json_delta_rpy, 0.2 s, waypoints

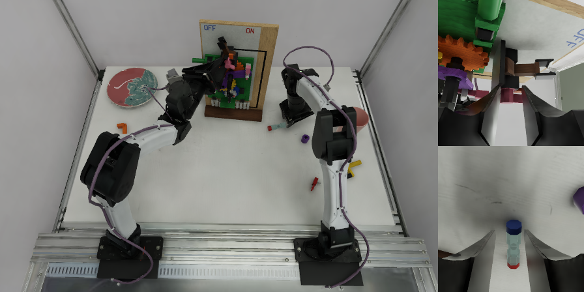R 478 -232 33, 11 -24 -96, -96 -26 -4, 40. L 481 26 316, 92 -38 9, 3 32 95, 28. Camera -169 18 962, 49 2 -87, 1 -100 -1

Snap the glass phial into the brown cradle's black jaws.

{"right": {"position": {"x": -5.0, "y": 1.3, "z": -12.3}, "rotation": {"roll": 0.9, "pitch": 2.1, "yaw": 0.3}}, "left": {"position": {"x": -5.1, "y": -4.7, "z": 0.3}, "rotation": {"roll": 0.4, "pitch": -0.2, "yaw": -1.6}, "grip": 0.32}}
